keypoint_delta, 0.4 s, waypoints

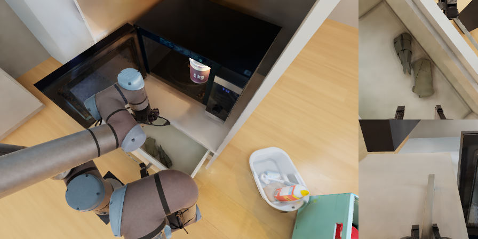R -176 834 184, -36 15 92, -5 -99 14, 16. L -153 709 360, 0 100 0, -97 0 -24, 37. Camera 1094, 0 88 47, 100 0 0

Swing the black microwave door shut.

R512500515500484502502516497 L498471497506501510499500497
